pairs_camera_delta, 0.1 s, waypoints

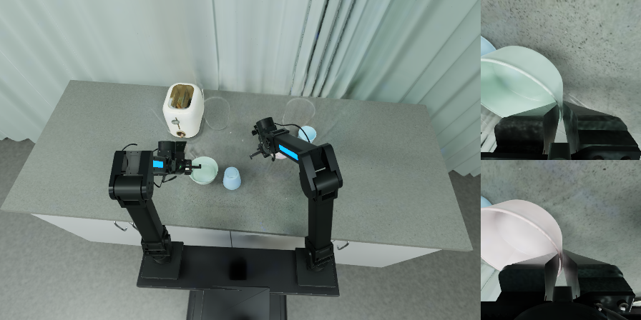R 119 -44 1113, 4 8 100, -89 45 0, 3. L -209 33 1114, 30 6 95, -95 -2 30, 3. Camera 1072, 0 -49 -87

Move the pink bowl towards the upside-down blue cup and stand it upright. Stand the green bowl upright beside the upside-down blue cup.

R: position x=-5 y=+28 z=-11 rotation rx=+0.3 ry=+0.5 rz=+0.7 grip=-3 | L: position x=-4 y=+11 z=+11 rotation rx=+0.4 ry=+0.4 rz=+0.5 grip=-3
